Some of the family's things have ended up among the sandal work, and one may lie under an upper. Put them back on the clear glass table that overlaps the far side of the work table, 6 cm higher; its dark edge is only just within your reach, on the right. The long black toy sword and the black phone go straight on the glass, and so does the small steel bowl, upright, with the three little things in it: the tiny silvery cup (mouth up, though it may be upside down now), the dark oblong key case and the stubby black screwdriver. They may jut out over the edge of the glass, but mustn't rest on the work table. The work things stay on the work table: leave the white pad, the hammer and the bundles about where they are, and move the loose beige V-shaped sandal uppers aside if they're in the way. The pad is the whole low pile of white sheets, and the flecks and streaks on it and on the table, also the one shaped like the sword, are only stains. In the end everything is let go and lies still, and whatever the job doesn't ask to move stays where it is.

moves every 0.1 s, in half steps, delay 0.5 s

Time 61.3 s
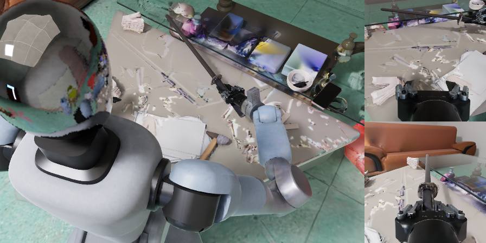C558 R542761460458538582589499546030e564700315 L431749441553574541561500421080e323649365

R556496529500532502490
R556496529500530502490
R558498529500532500490
R560498529500532500490
R558496529500532500490
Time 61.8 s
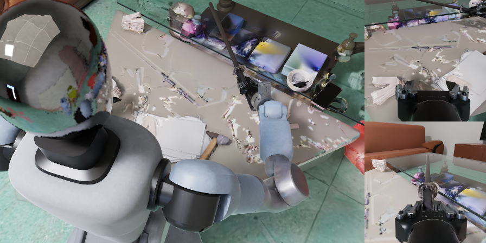C558 R562760469482539590598499520030e562701317 L431749441553574541561500421080e323649365

R562496529498532500490
R560496529500532500490
R562496529500532500490
R568504530498534502490
R575506533498536502490
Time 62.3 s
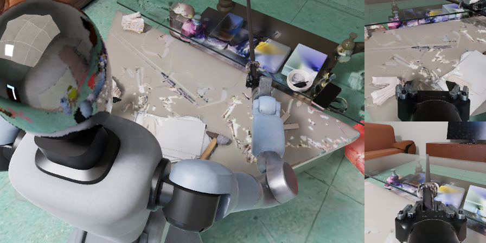C558 R577760476508540591600500491030e557704322 L431749441553574541561500421080e323649365

R563530532494528503490
R548554528488518505490
R531558513488510503490
R518548502492504499490
R510532495
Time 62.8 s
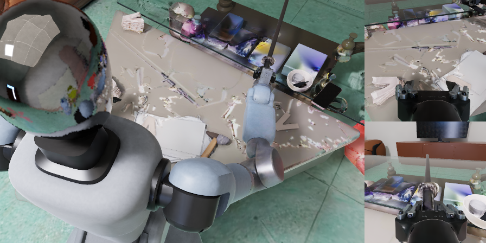C558 R593760484535541584593500462030e549703335 L431749441553574541561500421080e323649365

R507514495
R504502496
hold
hold
hold
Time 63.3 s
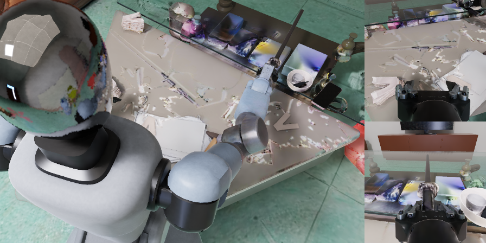C558 R600769489542547578588500452030e540694354 L431749441553574541561500421080e323649365

hold
R502502498500500500527
R502502498500500500527
R500502500500500500524
R500500500500500500508
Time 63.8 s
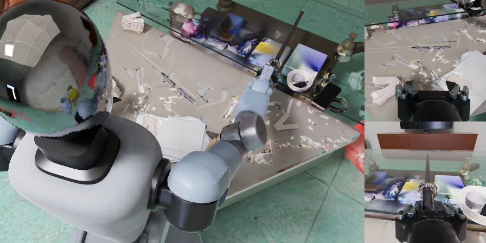C558 R601770489543547577588499452030e539693356 L431749441553574541561500421080e323649365

hold
hold
hold
hold
R498486496
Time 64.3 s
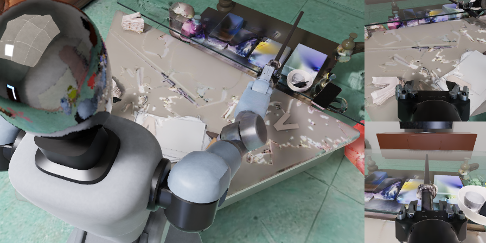C558 R602770489543547577588499452055e539693356 L431749441553574541561500421080e323649365

R495470492
R483448484
R468436477
R456438454
R445444437
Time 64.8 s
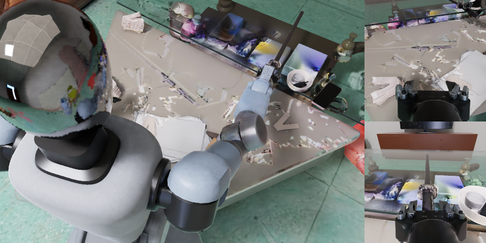C558 R601770488543547577588499452056e540694354 L431749441553574541561500421080e323649365

R447464439
R454476450
R474488474
R491496493
R498494502
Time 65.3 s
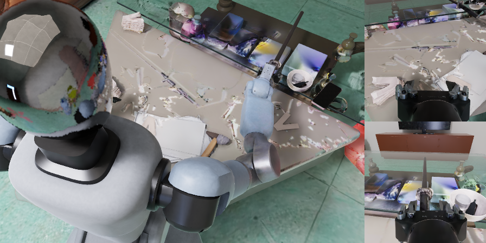C558 R597759476544548576587498451056e549705333 L431749441553574541561500421080e323649365

hold
hold
hold
hold
hold
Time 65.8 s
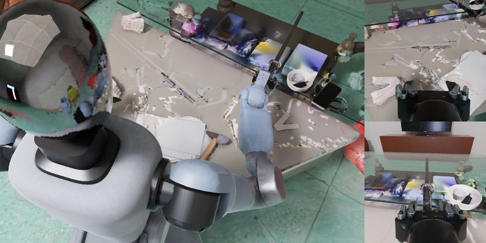C558 R591757470543547577588499452056e551709321 L431749441553574541561500421080e323649365

hold
hold
hold
hold
hold
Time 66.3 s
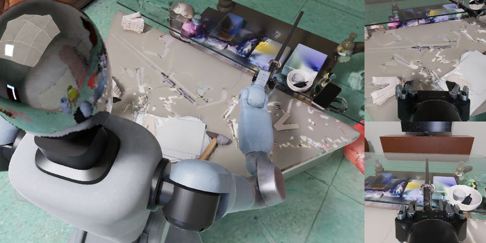C558 R591756470543547577588499452056e551709321 L431749441553574541561500421080e323649365

hold
hold
hold
hold
hold
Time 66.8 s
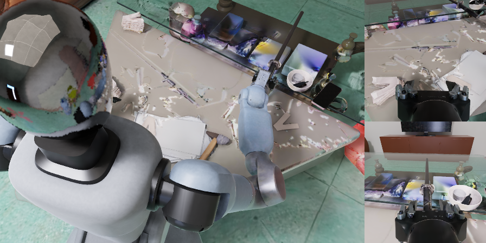C558 R591756470543547577588499452056e551709321 L431749441553574541561500421080e323649365

hold
hold
hold
hold
hold
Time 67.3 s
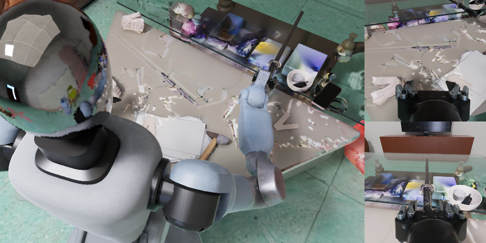C558 R591756470543547577588499452056e551709321 L431749441553574541561500421080e323649365

done
